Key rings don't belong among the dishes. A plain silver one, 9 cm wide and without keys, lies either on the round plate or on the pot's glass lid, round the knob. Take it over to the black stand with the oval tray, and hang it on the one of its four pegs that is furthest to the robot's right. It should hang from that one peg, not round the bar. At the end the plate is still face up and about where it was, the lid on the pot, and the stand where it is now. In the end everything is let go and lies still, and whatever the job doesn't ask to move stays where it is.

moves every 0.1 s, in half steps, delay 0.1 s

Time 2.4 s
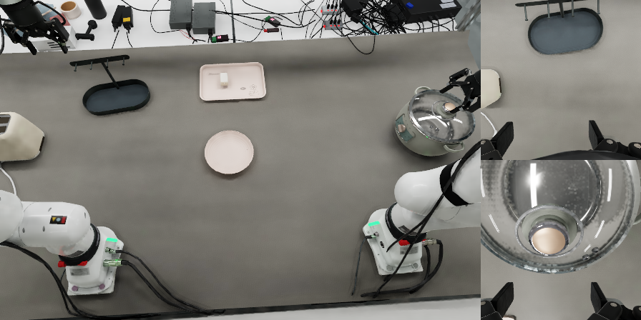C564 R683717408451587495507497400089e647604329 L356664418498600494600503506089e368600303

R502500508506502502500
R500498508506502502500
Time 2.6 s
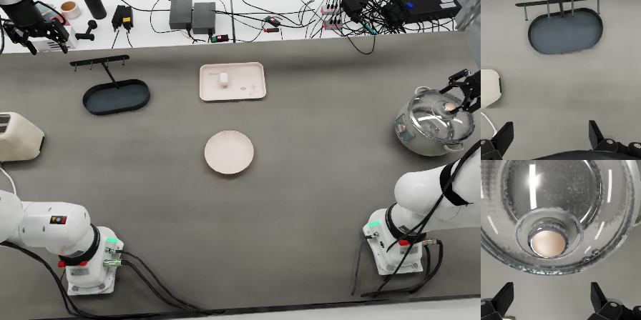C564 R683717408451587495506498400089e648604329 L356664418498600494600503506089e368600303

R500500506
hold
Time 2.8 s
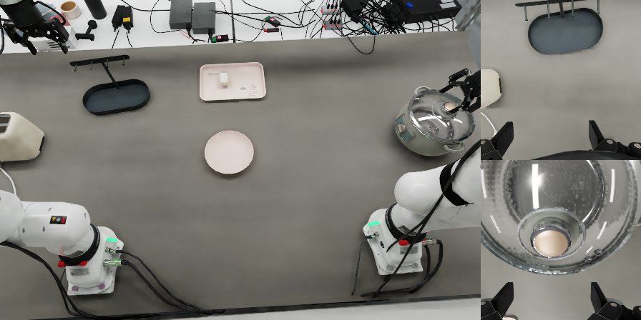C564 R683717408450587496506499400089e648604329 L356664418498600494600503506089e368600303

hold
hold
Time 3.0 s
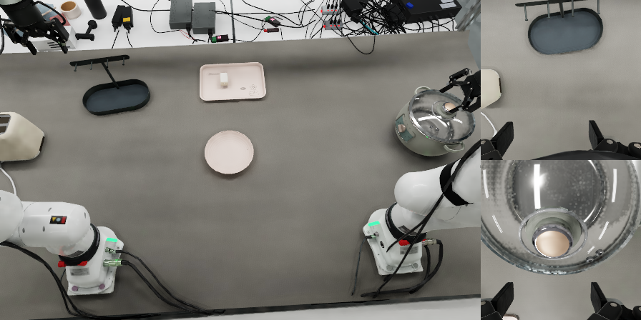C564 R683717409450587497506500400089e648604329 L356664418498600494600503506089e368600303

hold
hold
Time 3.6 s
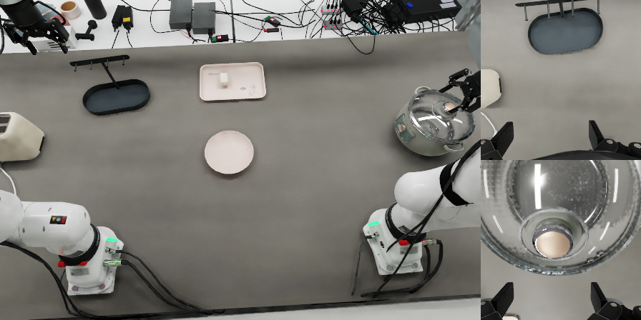C564 R683719409450587498506501400089e648604330 L356664418498600494600503506089e368600303

R508546498
R506544500
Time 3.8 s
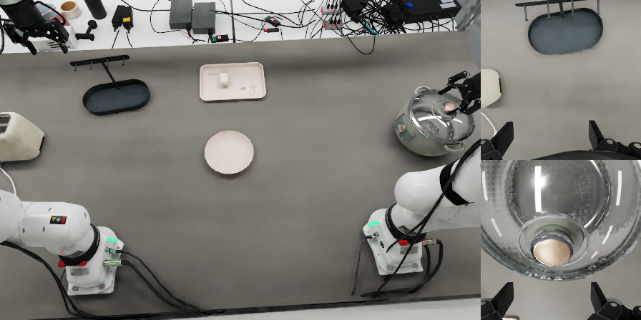C564 R683722409450587499505502400089e648604331 L356664418498600494600503506089e368600303

R504538500
R502528502
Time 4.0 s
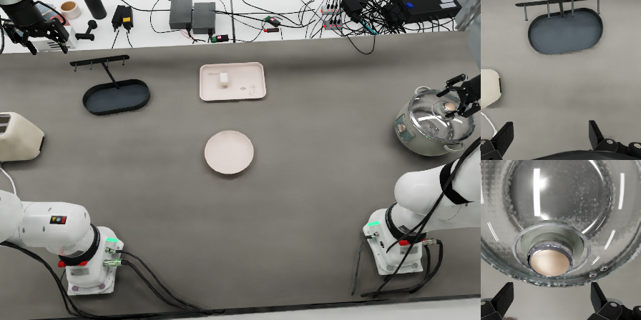C564 R684725408450587500505503400089e649605332 L356664418498600494600503506089e368600303

R504522502
R504520502
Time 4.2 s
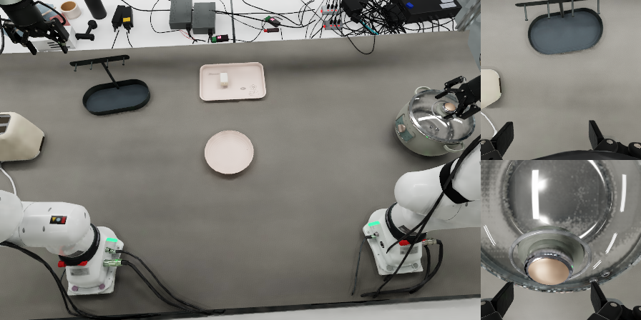C564 R684727408450587499505502400089e649605333 L356664418498600494600503506089e368600303

R506518502
R506518502
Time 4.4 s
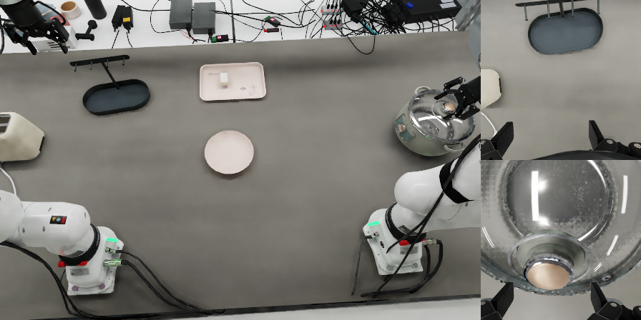C564 R684728409450587499505502400089e649606334 L356664418498600494600503506089e368600303

R506518502
R506516502
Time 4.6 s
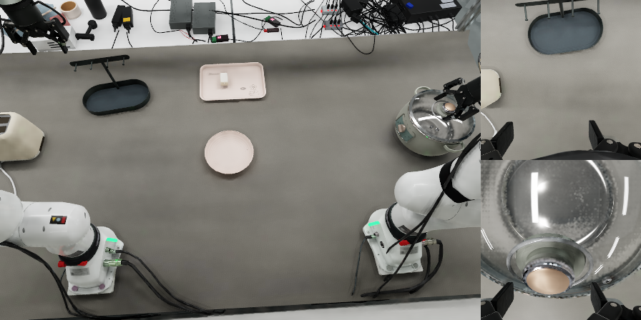C564 R684729409450587499505502400089e649606335 L356664418498600494600503506089e368600303

R506516502
R506510502
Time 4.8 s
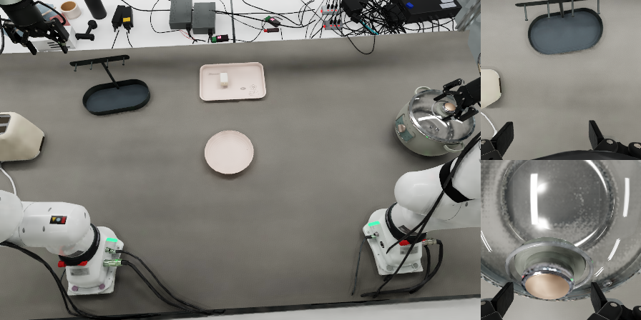C564 R685730408450587499505502400089e650606335 L356664418498600494600503506089e368600303

R504508502
R504504504
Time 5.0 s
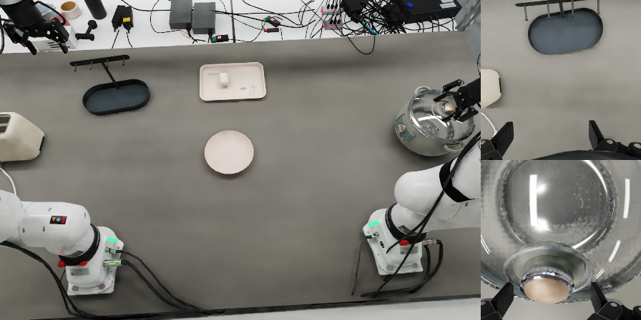C564 R685731408450587499505502400089e650606336 L356664418498600494600503506089e368600303

R502502504
R502502504
R502502504
R502502504
R502502504
R504502504
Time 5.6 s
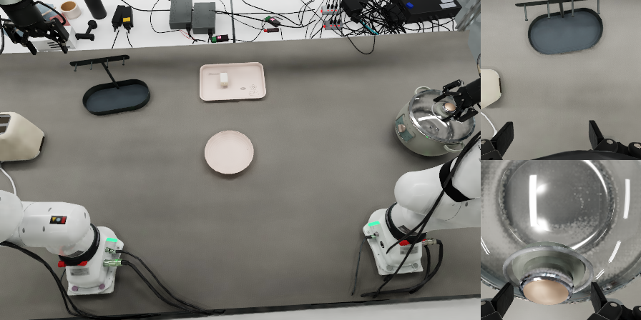C564 R685731408450586499505502400089e650607336 L356664418498600494600503506089e368600303

R504500504
R502500504
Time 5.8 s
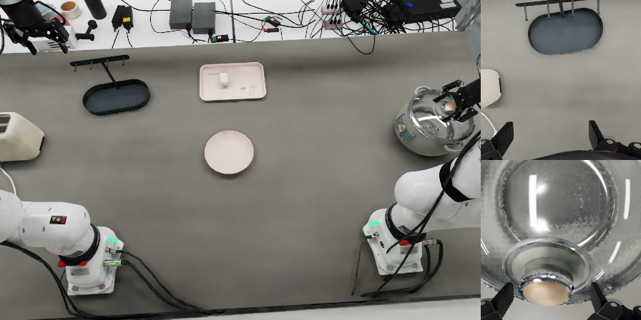C564 R685731408450587499505502400089e650607336 L356664418498600494600503506089e368600303

hold
hold
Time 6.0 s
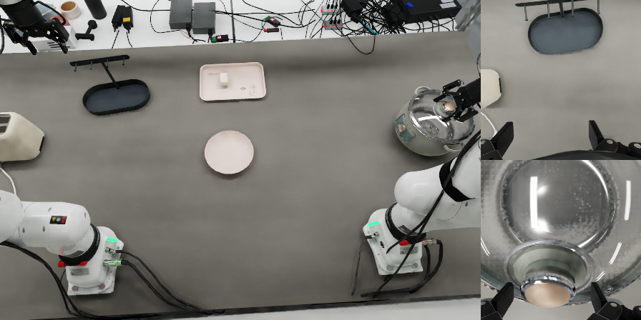C564 R685731409450587499506502400089e650607336 L356664418498600494600503506089e368600303

hold
hold
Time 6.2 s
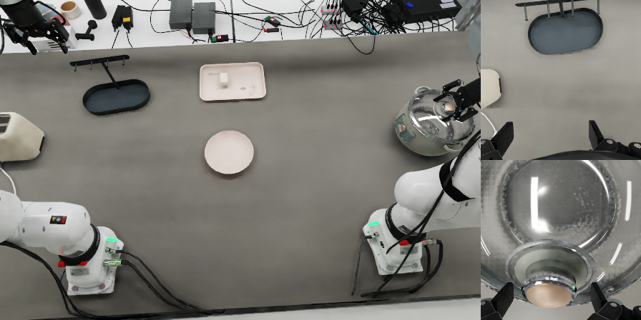C564 R685731409450587499506502400089e650607337 L356664418498600494600503506089e368600303

hold
R502498498498500500500
R504498500496500500500
R508498498
R512500499
R514500497
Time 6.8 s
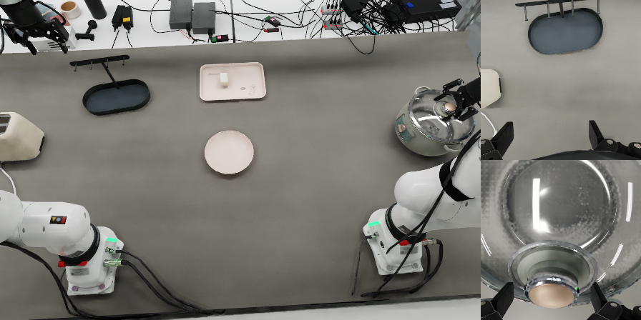C564 R686731410451587499506502400089e650607337 L356664418498600494600503506089e368600303

R514500495
R510500495
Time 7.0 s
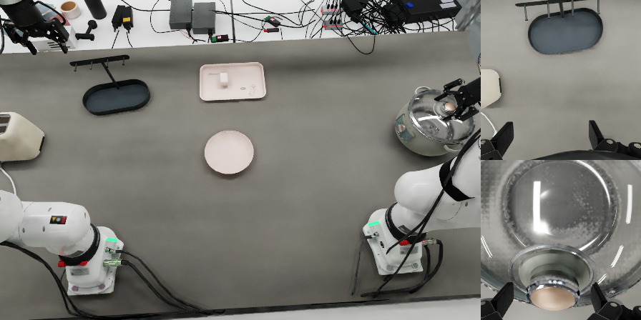C564 R687731410451587499505502400089e650607338 L356664418498600494600503506089e368600303

R506502494
R502504494
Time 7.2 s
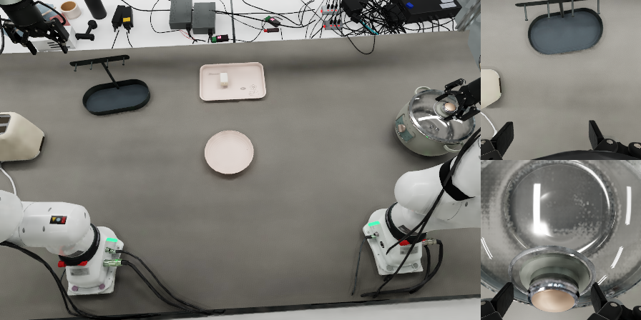C564 R688731410450587499505502400089e651608338 L356664418498600494600503506089e368600303

R502506494
R502506494
